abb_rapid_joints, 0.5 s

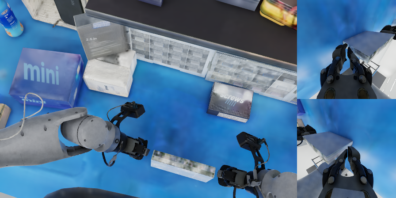R joints -16 -18 -8 -108 29 10 36, 345 -193 72, 14 59 -79, 8 -81 -59, 0. L joints 34 -48 -13 -101 -18 27 -37, 357 31 72, 9 -60 -80, -15 -80 58, 0. Camera 183 -21 1004, 34 8 -94, 24 -97 0
T_ROB_R: MoveAbsJ [-15.7,-17.6,-8.3,-107.6,29.0,9.9,35.9], vmax, fine, tool0;
T_ROB_R: g_MoveTo 0.0;
T_ROB_L: MoveAbsJ [34.3,-47.5,-13.1,-101.5,-17.9,26.9,-37.0], vmax, fine, tool0;
T_ROB_L: g_MoveTo 0.0;

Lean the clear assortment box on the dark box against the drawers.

T_ROB_R: MoveAbsJ [-21.9,-9.7,-12.3,-117.7,12.3,4.1,12.4], vmax, fine, tool0;
T_ROB_L: MoveAbsJ [43.5,-41.9,-11.9,-112.0,-1.4,23.0,-18.9], vmax, fine, tool0;
